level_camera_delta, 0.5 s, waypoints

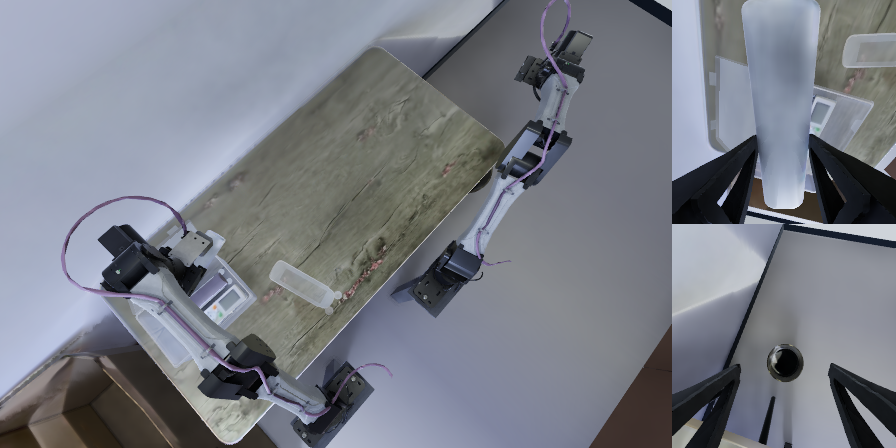R 613 867 695, 31 76 57, 88 0 -47, 88. L -342 803 106, -1 99 12, 87 7 -49, 51. Camera 990, 0 96 27, 100 0 0

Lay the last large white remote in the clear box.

R500500500500498500499 L485541428498530490486
